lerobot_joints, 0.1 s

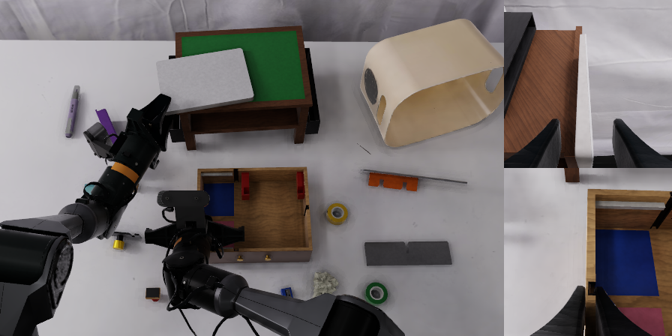R joints 56 134 -97 -54 48 95, 354 109 50, 70 2 -71, 3 -100 0, 6. L joints -10 120 -53 18 -64 -101, 512 170 158, 92 -40 -1, 1 0 100, 37. Camera -9 8 972, 45 1 -89, 2 -100 0
{"right_j1.pos": 55.9, "right_j2.pos": 133.9, "right_j3.pos": -96.9, "right_j4.pos": -53.6, "right_j5.pos": 48.3, "right_j6.pos": 95.4, "right_grip.pos": 6, "left_j1.pos": -9.7, "left_j2.pos": 119.8, "left_j3.pos": -53.0, "left_j4.pos": 18.2, "left_j5.pos": -63.6, "left_j6.pos": -100.7, "left_grip.pos": 37}

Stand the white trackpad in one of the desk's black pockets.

{"right_j1.pos": 55.9, "right_j2.pos": 133.9, "right_j3.pos": -96.9, "right_j4.pos": -53.6, "right_j5.pos": 48.3, "right_j6.pos": 95.4, "right_grip.pos": 0, "left_j1.pos": -9.6, "left_j2.pos": 120.8, "left_j3.pos": -55.4, "left_j4.pos": 18.7, "left_j5.pos": -61.6, "left_j6.pos": -102.3, "left_grip.pos": 38}
